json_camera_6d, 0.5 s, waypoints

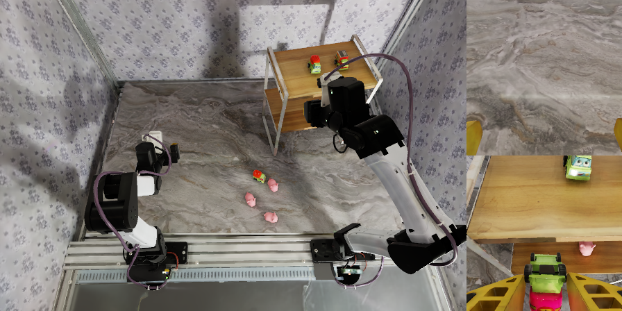R 231 -138 753, -13 -42 90, 99 -16 6, 30. L -278 -34 1039, -4 -53 84, 100 -5 2, 93. Camera 951, -2 -48 -88
{"right": {"position": [0.231, -0.138, 0.753], "rotation": [-0.117, -0.892, -0.437, 0.985, -0.160, 0.062], "gripper": 0.030}, "left": {"position": [-0.278, -0.034, 1.039], "rotation": [-0.033, -0.845, -0.535, 0.999, -0.050, 0.018], "gripper": 0.093}}

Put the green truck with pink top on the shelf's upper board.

{"right": {"position": [0.222, -0.177, 0.764], "rotation": [-0.119, -0.894, -0.431, 0.985, -0.161, 0.063], "gripper": 0.000}, "left": {"position": [-0.278, -0.034, 1.039], "rotation": [-0.033, -0.844, -0.535, 0.999, -0.050, 0.017], "gripper": 0.093}}
